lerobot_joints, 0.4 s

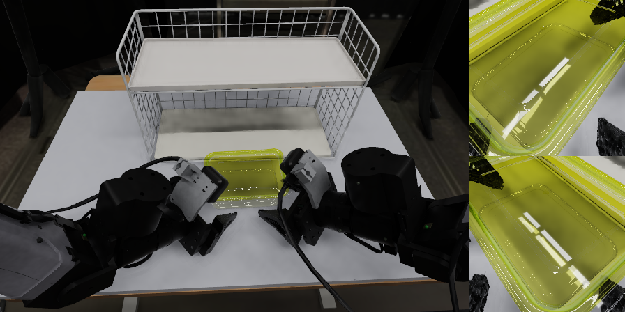R joints 46 80 13 33 -5 -2, 218 -65 43, 52 65 -55, 78 -62 0, 78. L joints -51 91 13 49 -2 0, 218 41 34, 56 -66 -50, -77 -64 -1, 74. Camera -18 31 464, 62 -5 -78, -5 -100 2
{"right_j1.pos": 46.5, "right_j2.pos": 79.8, "right_j3.pos": 13.2, "right_j4.pos": 33.5, "right_j5.pos": -4.7, "right_j6.pos": -2.4, "right_grip.pos": 83, "left_j1.pos": -51.4, "left_j2.pos": 91.1, "left_j3.pos": 13.1, "left_j4.pos": 48.7, "left_j5.pos": -2.3, "left_j6.pos": 0.3, "left_grip.pos": 79}

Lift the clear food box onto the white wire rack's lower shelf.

{"right_j1.pos": 46.2, "right_j2.pos": 80.0, "right_j3.pos": 13.3, "right_j4.pos": 33.9, "right_j5.pos": -6.0, "right_j6.pos": -3.1, "right_grip.pos": 83, "left_j1.pos": -51.4, "left_j2.pos": 91.0, "left_j3.pos": 13.3, "left_j4.pos": 51.1, "left_j5.pos": -1.1, "left_j6.pos": 0.5, "left_grip.pos": 80}
